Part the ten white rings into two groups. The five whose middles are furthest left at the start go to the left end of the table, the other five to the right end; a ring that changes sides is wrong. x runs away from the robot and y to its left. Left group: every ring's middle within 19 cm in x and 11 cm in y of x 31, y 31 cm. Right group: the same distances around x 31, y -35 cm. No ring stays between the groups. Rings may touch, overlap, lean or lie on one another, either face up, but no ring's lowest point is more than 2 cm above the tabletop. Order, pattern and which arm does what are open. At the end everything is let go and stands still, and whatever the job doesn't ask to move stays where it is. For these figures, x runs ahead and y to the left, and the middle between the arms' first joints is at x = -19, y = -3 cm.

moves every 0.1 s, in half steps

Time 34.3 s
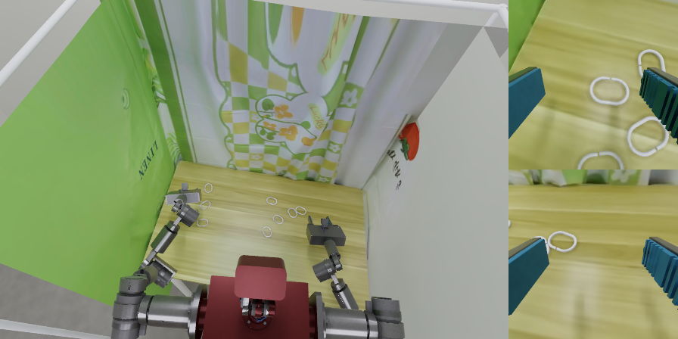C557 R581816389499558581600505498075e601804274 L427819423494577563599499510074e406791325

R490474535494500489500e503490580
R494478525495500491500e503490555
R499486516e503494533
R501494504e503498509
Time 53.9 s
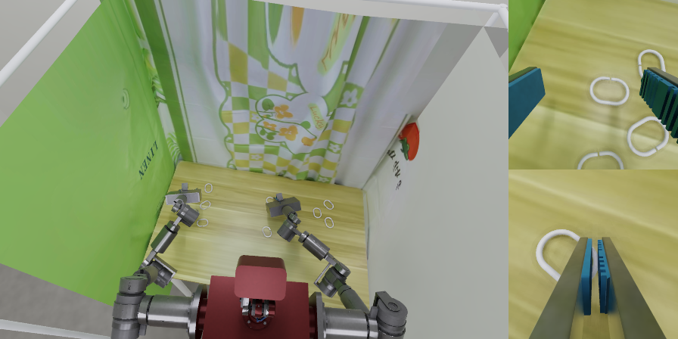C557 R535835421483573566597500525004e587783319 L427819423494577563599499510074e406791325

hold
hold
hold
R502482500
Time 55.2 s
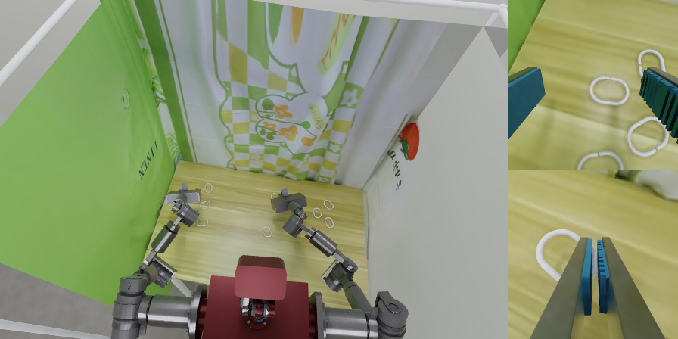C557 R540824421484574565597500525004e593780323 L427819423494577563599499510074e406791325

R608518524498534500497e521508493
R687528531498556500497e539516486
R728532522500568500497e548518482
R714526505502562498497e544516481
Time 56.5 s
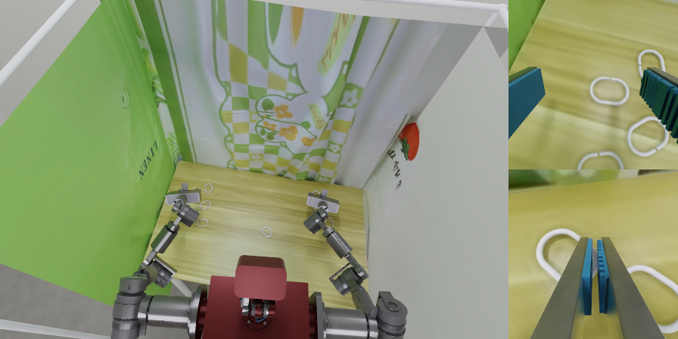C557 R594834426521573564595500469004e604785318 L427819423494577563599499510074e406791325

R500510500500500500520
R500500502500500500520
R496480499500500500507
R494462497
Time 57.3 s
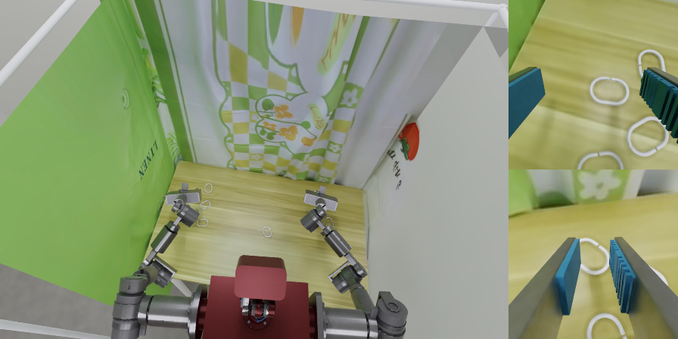C557 R589822423521573565595500469023e603783320 L427819423494577563599499510074e406791325

hold
hold
hold
R460510485496488499500e495506495
R362528438486458500500e477516482
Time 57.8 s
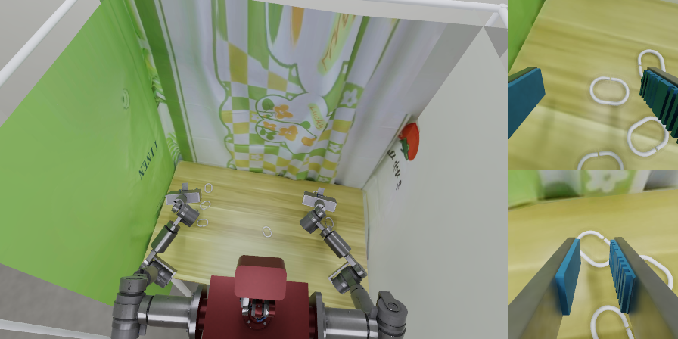C557 R587823422519574564596499472023e603784319 L427819423494577563599499510074e406791325

R264542373476426500500e457528468
R226542318474410500500e448530461
R260526308478416500500e454526462
R349514357486442502500e466516474
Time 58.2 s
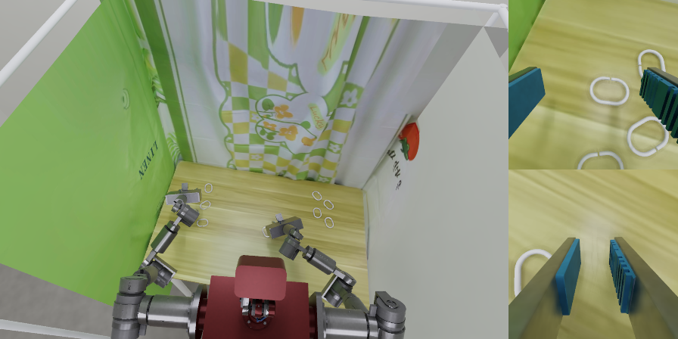C557 R531831385482585549593499537023e593790312 L427819423494577563599499510074e406791325

R445504442494478501500e488506488
R492502488
hold
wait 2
R498510500
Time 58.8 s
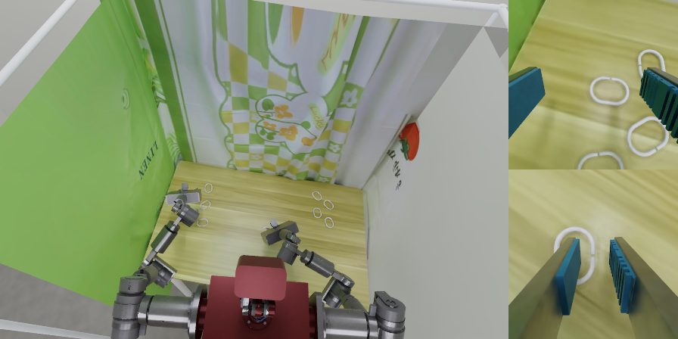C557 R527832381479586547591499542023e591791310 L427819423494577563599499510074e406791325

R496524497
R496528497
R498516498
R500504498500500500478e511496508
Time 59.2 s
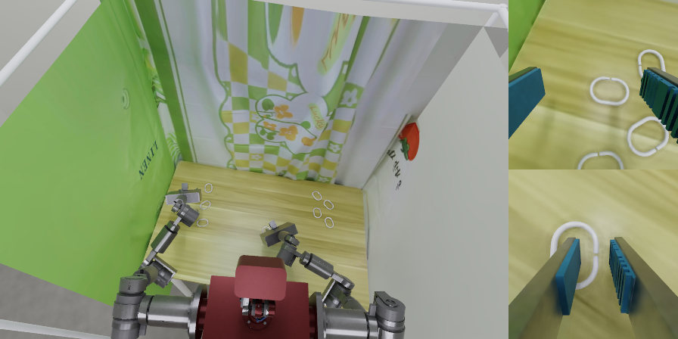C557 R526836381479586547591500542013e591792309 L427819423494577563599499510074e406791325

R500502500500500500478e511494510
hold
hold
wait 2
R502482498
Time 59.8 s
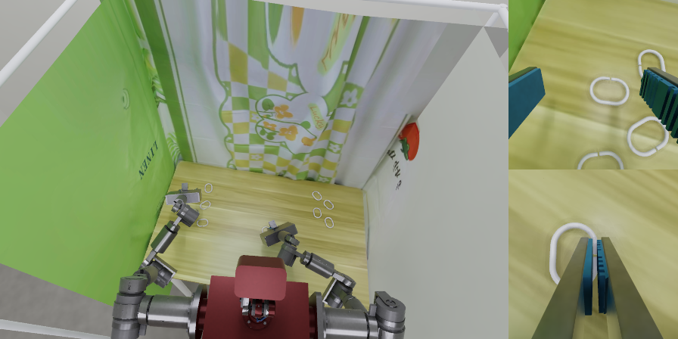C557 R526836381478585547591500542003e593791310 L427819423494577563599499510074e406791325

R506462499
R520448499
R535436500
R520462499
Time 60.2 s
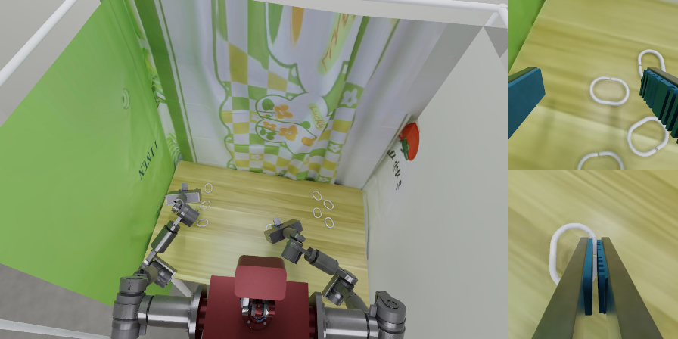C557 R531825380479586547591500542003e594789313 L427819423494577563599499510074e406791325

R506492501e511492510
Re509494508
hold
hold
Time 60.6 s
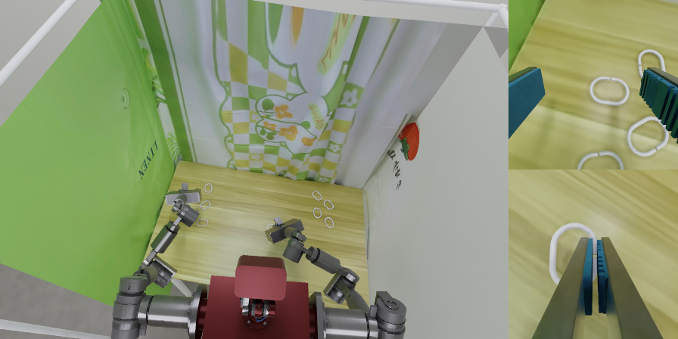C557 R532825380479586547591499542003e596789314 L427819423494577563599499510074e406791325

hold
R517500507502508502498e503506492
R570504520501528504498e511524469
R639512527501552506498e520540442
R696524517499570504498e525546425
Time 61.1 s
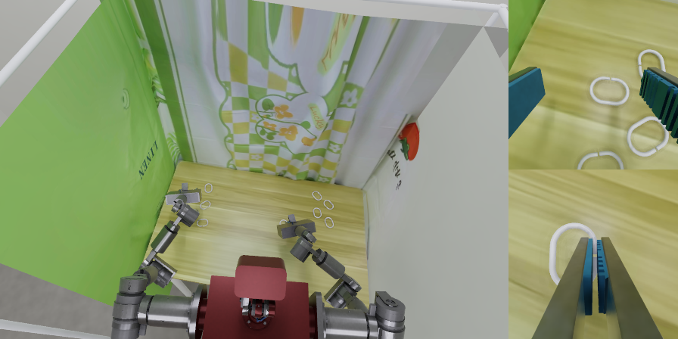C557 R552826384490585552599502515003e598794306 L427819423494577563599499510074e406791325

R727538489496574497498e526544417
R708538466497566495498e521534424
R635526468497542495498e514520450
R554512483496516497498e505506481
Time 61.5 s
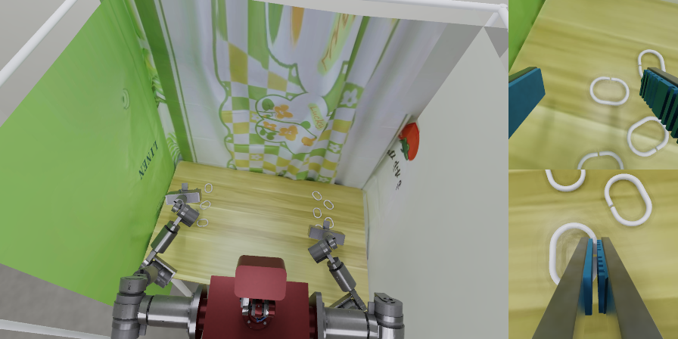C557 R588832380512586550597500476003e602800293 L427819423494577563599499510074e406791325

R509500497
hold
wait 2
R500512500
R500524500
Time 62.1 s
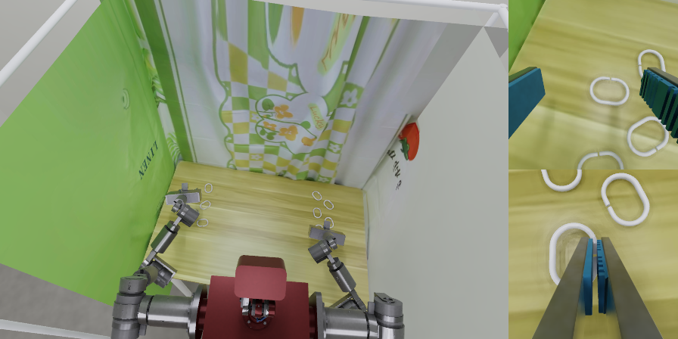C557 R589833380513586550597500475003e602800292 L427819423494577563599499510074e406791325

R498524500
R500512500500500500520
R500500500500500500520
R500474498500500500508
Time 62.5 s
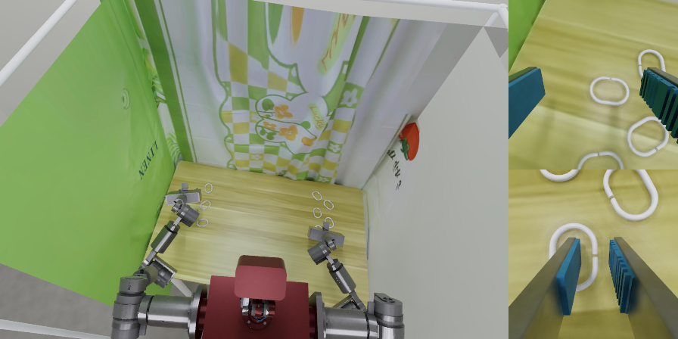C557 R589835379513586549597500475022e602800292 L427819423494577563599499510074e406791325

R499450496
R496428489502500500540
R493414481502500500540
R496450487500500500529
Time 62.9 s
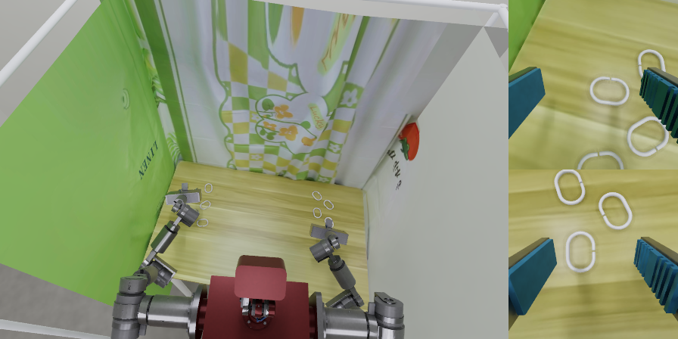C557 R588820377513585550597500475066e600799297 L427819423494577563599499510074e406791325

R498488498500500500512
hold
hold
hold
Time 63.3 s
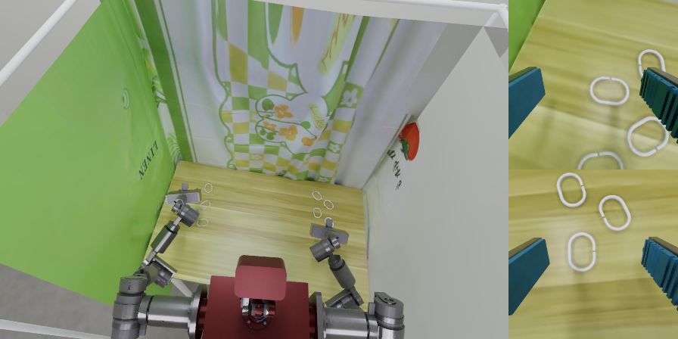C557 R588820376513586550597500475074e600798298 L427819423494577563599499510074e406791325

hold
hold
hold
hold
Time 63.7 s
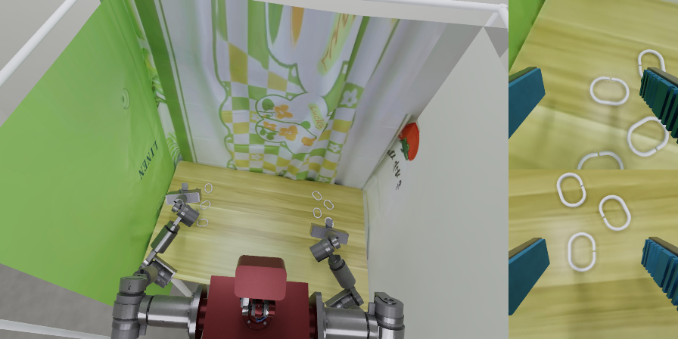C557 R588820376513586550597500475074e600798298 L427819423494577563599499510074e406791325

hold
hold
hold
hold
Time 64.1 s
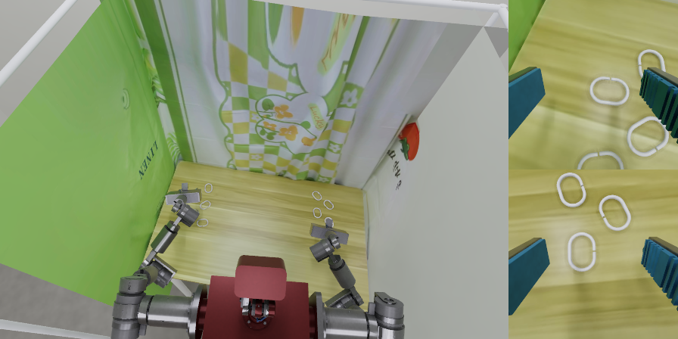C557 R588820376513586550597500475074e600798298 L427819423494577563599499510074e406791325

hold
hold
hold
hold
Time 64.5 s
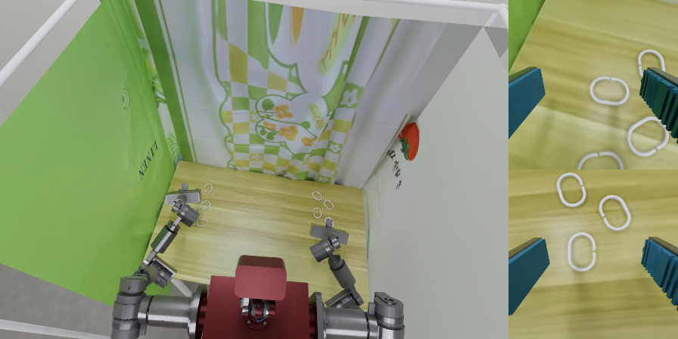C557 R588820376513586550597500475074e600798298 L427819423494577563599499510074e406791325

done
